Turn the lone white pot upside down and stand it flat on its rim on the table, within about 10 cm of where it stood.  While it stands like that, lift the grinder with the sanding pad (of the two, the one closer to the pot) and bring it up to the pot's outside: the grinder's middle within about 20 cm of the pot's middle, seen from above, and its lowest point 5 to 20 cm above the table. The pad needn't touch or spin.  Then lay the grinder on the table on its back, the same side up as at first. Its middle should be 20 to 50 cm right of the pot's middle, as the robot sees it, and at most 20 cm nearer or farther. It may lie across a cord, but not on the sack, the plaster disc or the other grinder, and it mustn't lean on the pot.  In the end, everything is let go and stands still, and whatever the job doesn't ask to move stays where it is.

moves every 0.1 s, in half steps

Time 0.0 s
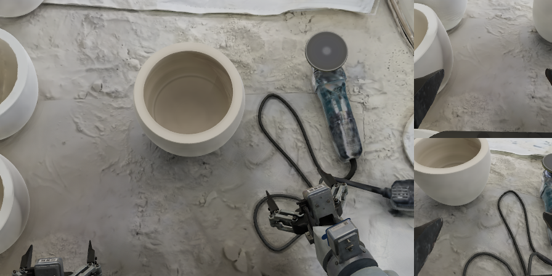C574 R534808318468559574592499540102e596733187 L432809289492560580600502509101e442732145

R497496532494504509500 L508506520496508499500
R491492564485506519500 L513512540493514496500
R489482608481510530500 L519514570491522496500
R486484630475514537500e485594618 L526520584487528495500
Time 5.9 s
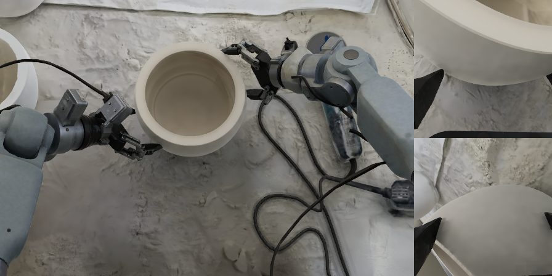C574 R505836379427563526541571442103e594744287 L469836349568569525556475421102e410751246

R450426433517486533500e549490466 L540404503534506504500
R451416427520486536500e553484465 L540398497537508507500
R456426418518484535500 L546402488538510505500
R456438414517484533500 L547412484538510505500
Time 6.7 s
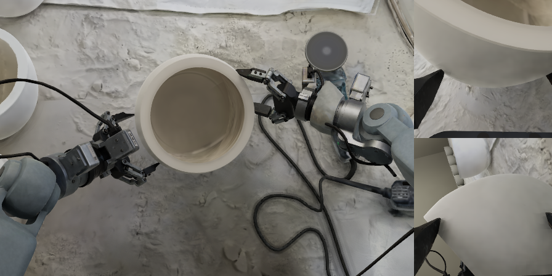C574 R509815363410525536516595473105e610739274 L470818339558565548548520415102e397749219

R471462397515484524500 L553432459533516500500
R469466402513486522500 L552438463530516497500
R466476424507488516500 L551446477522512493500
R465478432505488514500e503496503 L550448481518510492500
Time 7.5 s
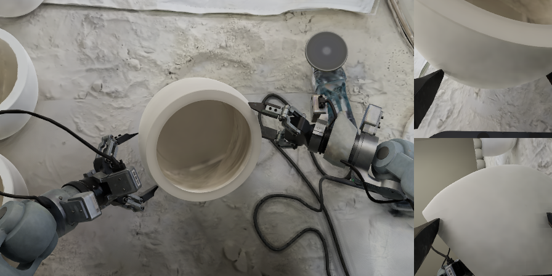C574 R512809349406508534505599491106e615736272 L471812329559559555538540417102e391744207

R468484451500490508500 L547456491512508491500
R468482451502488509500e498498508 L547454493512508491500
R466482451502488511500e496498509 L545456492512508491500
R468484453502490511500 L545456492512508491500
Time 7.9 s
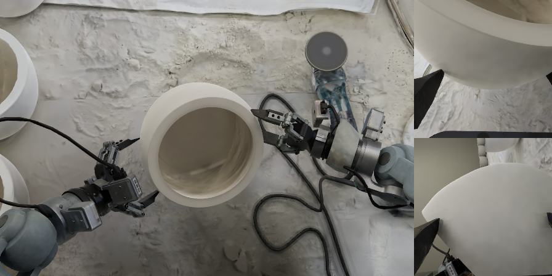C574 R513808345406506532504600494106e615735272 L472811326560557557536544418102e391742205

R469484456502490509500 L545456494512508491500
R466484459500490508500 L544458498511508490500
R465488463498492508500 L545460500508506492500
R467488468498492508500 L545460502506506491500
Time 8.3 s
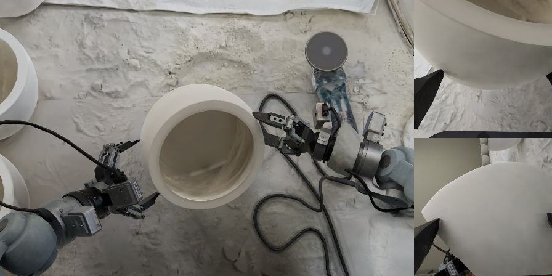C574 R513807344405504532503600495106e616735272 L472810325560556557535546418102e390742204

R465488467498492508500 L545462502507506489500
R465488467498490508500 L545462502507506489500
R465488467498490508500 L542462504507506489500
R464488469499492506500 L542462504506506491500
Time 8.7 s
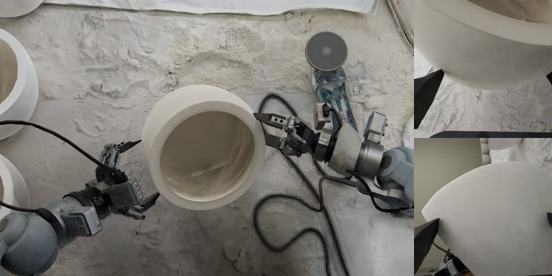C574 R513808344405504531503600495106e616735272 L472810325560556557535546418102e390742204

R462488469499492506500 L542462504506506491500
R462488469497492505500 L542462504507504489500
R464488469496492507500 L542462504507506489500
R464488469498492508500 L542460504507506489500
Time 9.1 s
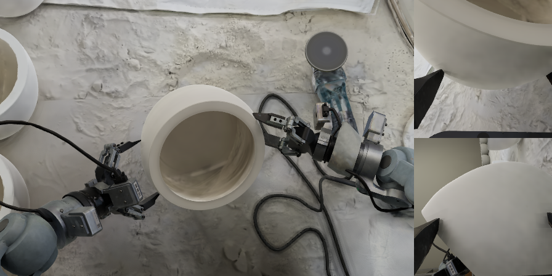C574 R513808344405504532503600495106e616735272 L472810325560556557535546418102e390742204

R464488469498492508500 L542460504507506489500
R464488469498492508500 L542462504507504489500
R464488469498492508500 L542462504507504489500
R465482455502490509500 L543456494512508491500
R467478441507488512500 L547452484516510492500
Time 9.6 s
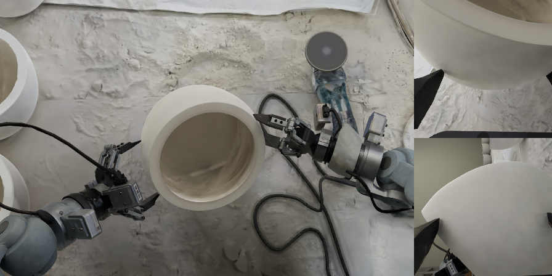C574 R513807344405503532502600497106e616735272 L472810325560555558535547419102e390741203

R471474423513484513500 L552448471522514493500
R475472414517482514500 L554444463526516494500
R475474414517482514500 L557444460527518492500
R476476416517484514500 L559446458527518492500
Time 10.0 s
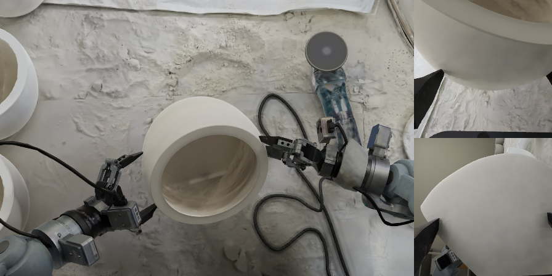C574 R515804333403494525498599513106e616735270 L473807318563548561526561425102e387737198

R477476421518484512500 L557448460527518492500
R477476425518482510500 L554448461525518489500
R477476431518482510500 L553450465525516489500
R480480438521482509500 L551454467525516489500
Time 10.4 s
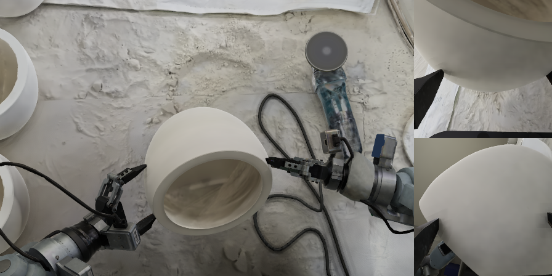C574 R517801324402489517494596527106e617735269 L474804313567540563518573434102e386734194

R478484444521482507500 L548458470525516489500
R476484451521482507500e489516495 L544460478525516489500
R474484463521482505500e485516501 L542462485525516489500
R473484473521484505500 L542464489523514491500
